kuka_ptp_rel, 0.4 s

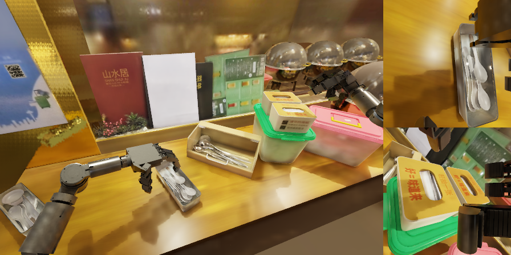R joints -36 51 -132 64 145 22 124, 750 -539 416, 42 69 -59, -77 61 16, 69, tips -59 -53 145, -78 -131 143, -55 -152 142, -6 -90 63. L joints -106 -81 -87 91 -74 -59 -114, 486 137 152, -21 -3 -98, 86 -49 -17, 122, tips -61 49 146, -90 185 128, -70 213 122, -11 105 32. Torso joints 28. Base. Camera 53 -1 706, 81 0 -58, 1 -100 0

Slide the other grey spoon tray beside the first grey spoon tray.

R: GRIP(72.5)
L: PTP_REL {A1 -7.34, A2 -8.90, A3 5.20, A4 -11.67, A5 5.14, A6 3.20, A7 3.29}
L: GRIP(124.2)
SET_base({forward 0.0, left 0.1, turn_left -0.08})
